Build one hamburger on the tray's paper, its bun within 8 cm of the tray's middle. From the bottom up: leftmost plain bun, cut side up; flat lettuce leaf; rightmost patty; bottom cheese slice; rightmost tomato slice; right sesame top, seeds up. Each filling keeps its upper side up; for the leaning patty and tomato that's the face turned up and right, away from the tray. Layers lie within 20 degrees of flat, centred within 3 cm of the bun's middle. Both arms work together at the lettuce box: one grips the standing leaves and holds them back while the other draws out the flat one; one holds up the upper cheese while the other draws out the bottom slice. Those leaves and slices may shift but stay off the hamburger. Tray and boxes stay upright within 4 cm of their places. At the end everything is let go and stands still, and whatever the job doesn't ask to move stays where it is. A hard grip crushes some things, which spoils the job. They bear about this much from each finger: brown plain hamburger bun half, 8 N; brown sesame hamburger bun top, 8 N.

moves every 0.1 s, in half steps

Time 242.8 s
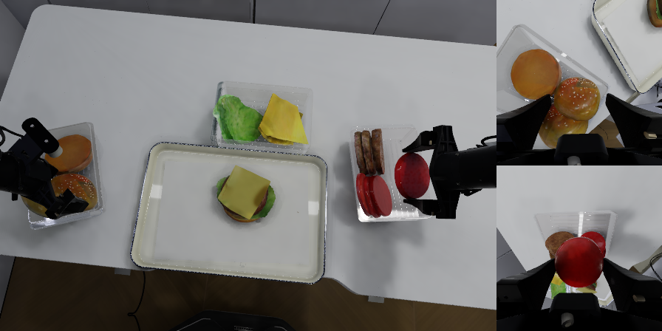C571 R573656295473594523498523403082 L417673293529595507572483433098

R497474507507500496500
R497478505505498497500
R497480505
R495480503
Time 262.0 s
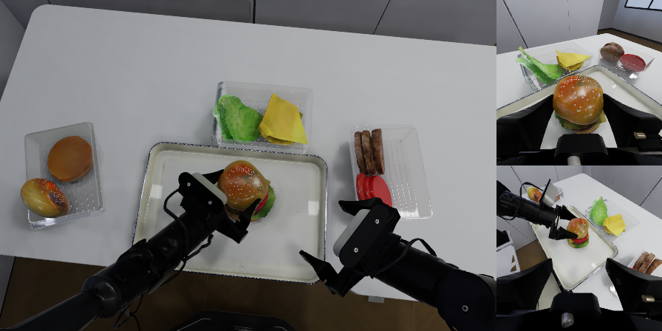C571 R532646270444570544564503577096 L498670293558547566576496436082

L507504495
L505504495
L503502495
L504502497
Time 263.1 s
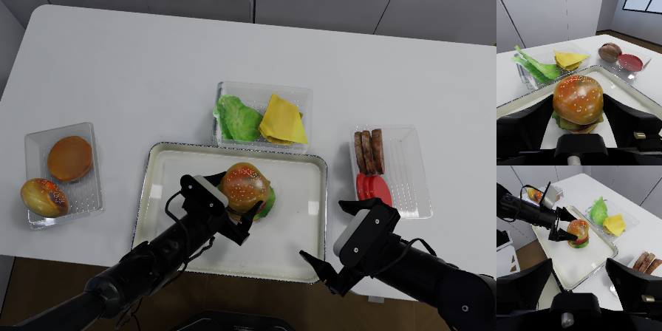C571 R532646270444570544564503577096 L499671293559546566576495435083

L500502500500500500507
hold
hold
hold
hold
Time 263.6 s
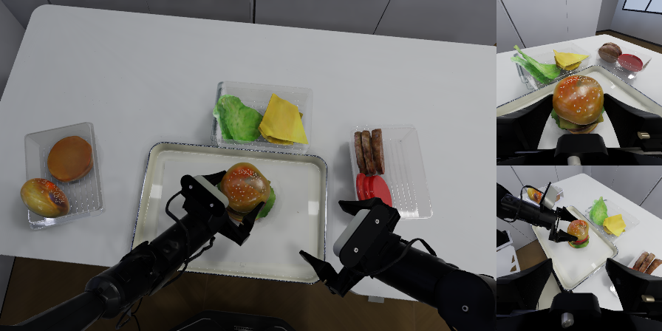C571 R532646270444570544564503577096 L500671293559546566576495435088

L498502500500500502512
L498502500500500502512
L500502500500500500506
hold
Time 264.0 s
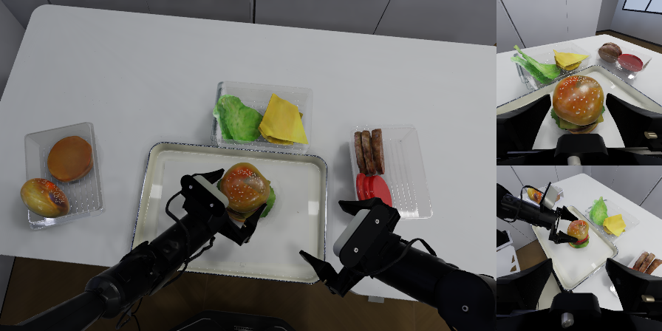C571 R532646270444570544564503577096 L500671293559546566576495435099

hold
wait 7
L490486490
L482472481
L474458473
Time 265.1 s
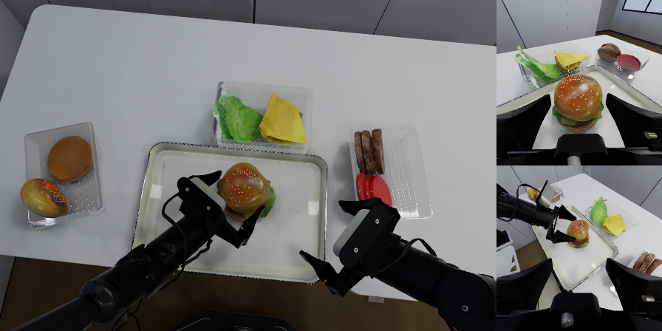C571 R532646270444570544564503577096 L498670291559546566576495435099

L471450469
L462438461
L454430454
L449424449
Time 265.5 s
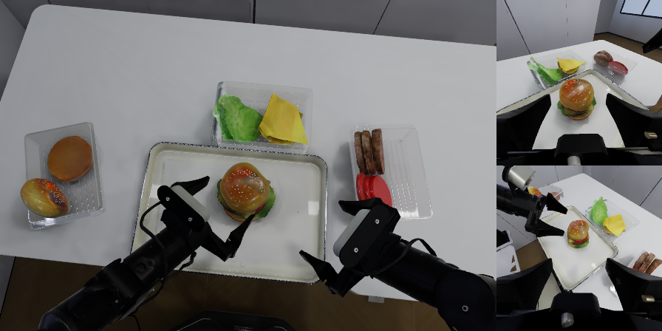C571 R532646270444570544564503577096 L493658284561545566575495434099

L447422447
L460450465
L475478485
L487492498
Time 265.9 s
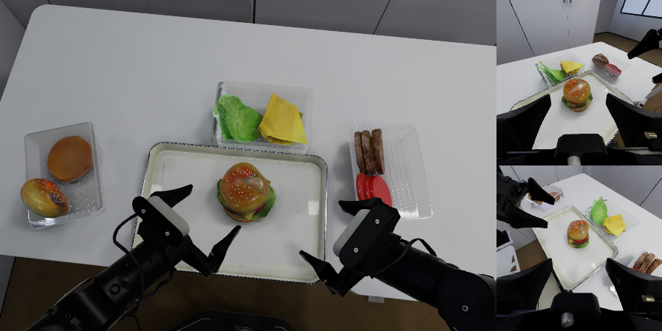C571 R532646270444570544564503577096 L488651279560546566576495435099

L492494502
L492492502
L492492502
L495492503
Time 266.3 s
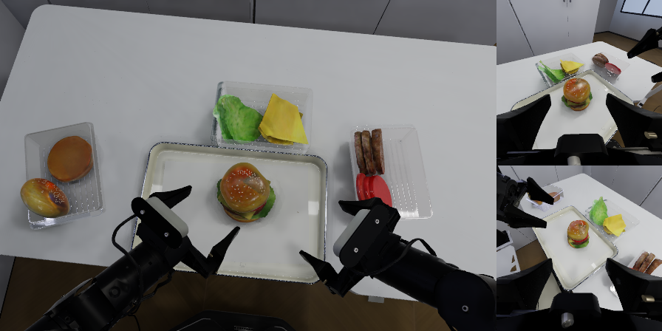C571 R532646270444570544564503577096 L487651278560546566576495435099

L498494502
L498496502
L501494504
L500494502
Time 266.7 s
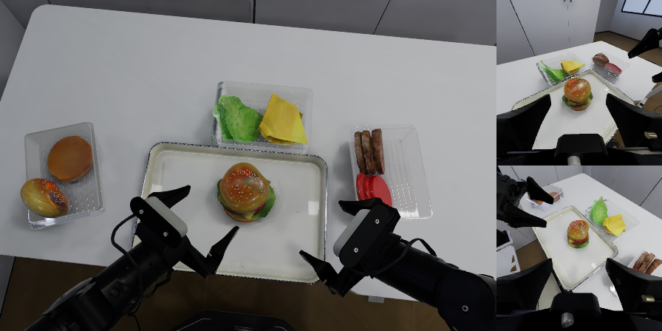C571 R532646270444570544564503577096 L487650279559546566576495435099

L500496502
hold
hold
hold
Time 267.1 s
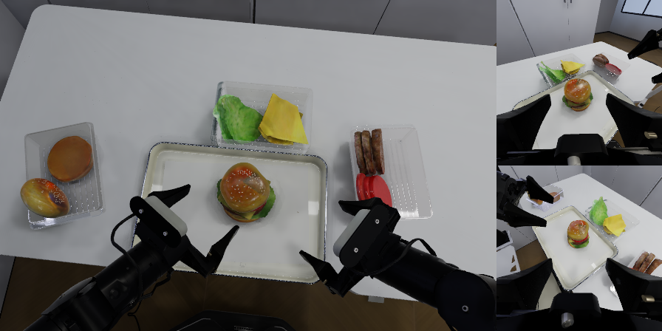C571 R532646270444570544564503577096 L487650279559546566576495435099

hold
hold
hold
hold
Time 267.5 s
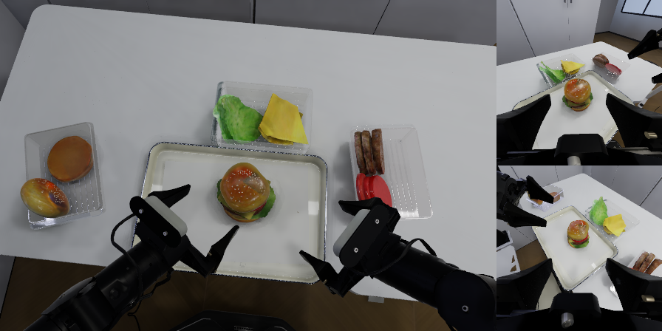C571 R532646270444570544564503577096 L487650279559546566576495435099

hold
hold
hold
hold
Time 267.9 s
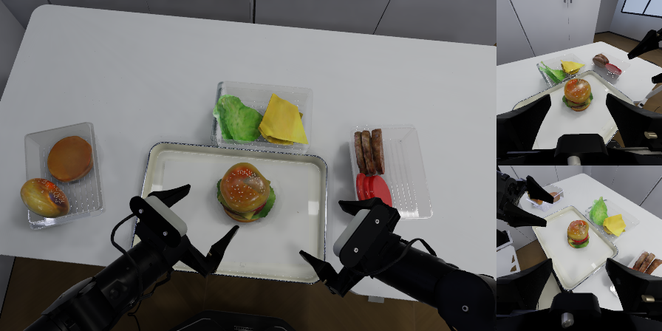C571 R532646270444570544564503577096 L487650279559546566576495435099

hold
hold
hold
hold
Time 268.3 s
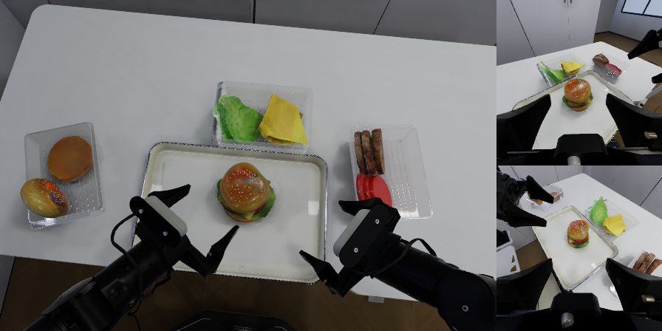C571 R532646270444570544564503577096 L487650279559546566576495435099

done
